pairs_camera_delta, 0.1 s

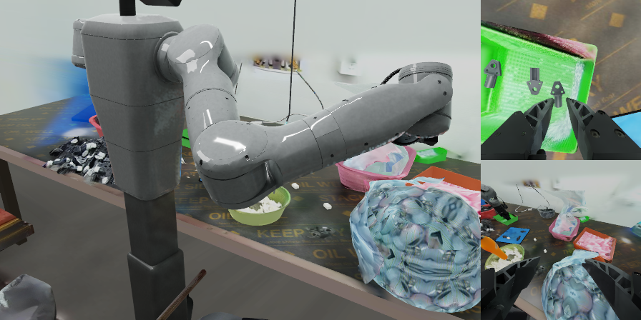R 328 -40 864, 18 19 97, 98 8 -19, 79. L -102 -66 1622, 12 87 48, 86 15 -48, 21. Camera 626, 0 -92 -40

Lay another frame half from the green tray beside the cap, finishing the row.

L: position x=-2 y=+13 z=+5 rotation rx=+0.0 ry=-0.2 rz=+0.3 grip=+1
